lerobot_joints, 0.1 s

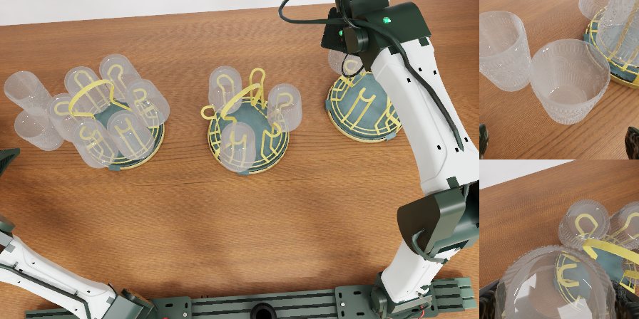R joints 13 109 112 -61 21 27, 470 -201 280, 58 -25 -78, -36 -93 2, 68. L joints 54 139 120 -75 54 98, 376 541 119, 64 -51 -58, -64 -76 -4, 93. Camera 15 32 903, 34 0 -94, -6 -100 -2
{"right_j1.pos": 12.7, "right_j2.pos": 108.6, "right_j3.pos": 112.2, "right_j4.pos": -60.7, "right_j5.pos": 21.1, "right_j6.pos": 27.3, "right_grip.pos": 72, "left_j1.pos": 54.3, "left_j2.pos": 139.2, "left_j3.pos": 119.8, "left_j4.pos": -75.0, "left_j5.pos": 54.3, "left_j6.pos": 98.0, "left_grip.pos": 99}

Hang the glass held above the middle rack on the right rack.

{"right_j1.pos": 11.6, "right_j2.pos": 107.1, "right_j3.pos": 106.0, "right_j4.pos": -57.2, "right_j5.pos": 19.6, "right_j6.pos": 26.4, "right_grip.pos": 29, "left_j1.pos": 52.1, "left_j2.pos": 138.1, "left_j3.pos": 114.9, "left_j4.pos": -70.5, "left_j5.pos": 54.6, "left_j6.pos": 94.4, "left_grip.pos": 100}
